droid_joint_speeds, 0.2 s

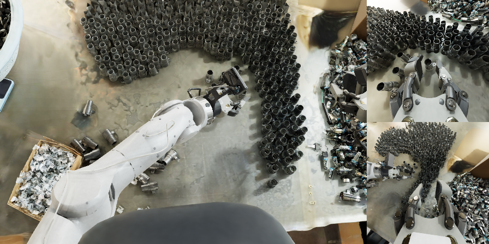R joints 69 -64 -122 -112 29 -24 -43, 472 -390 245, 80 34 -50, 40 -92 0, 31. L joints 24 -99 1 -32 34 -13 5, 543 -207 45, 44 -81 -39, -89 -45 -8, 29. Camera 181 -8 935, 31 -2 -95, -6 -100 0

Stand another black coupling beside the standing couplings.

[0.00, 0.00, 0.00, 0.00, 0.00, 0.00, 0.00, 0.74, -0.08, 0.42, -0.05, -0.79, -0.06, 0.26, -0.28, 0.75]
